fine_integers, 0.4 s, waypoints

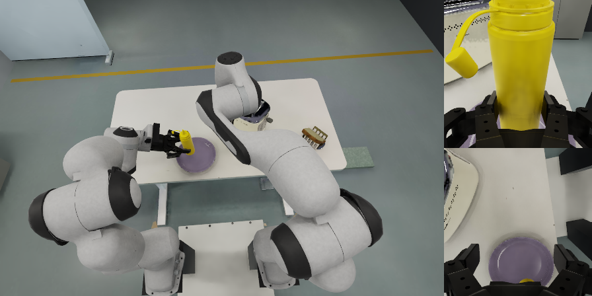R 426 -73 274, -2 -1 -100, -98 18 2, 78. L 431 119 132, 3 -92 -39, -100 -4 1, 42. Camera -82 -31 1036, 48 -1 -88, -5 -100 -2
42598,-7308,27427,19961,-24002,-68,7764,43093,11926,13229,15330,-14633,10067,4213

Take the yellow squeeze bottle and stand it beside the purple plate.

38824,-20932,25099,20266,-23981,5,7757,43635,25245,10505,14876,-14825,9955,265
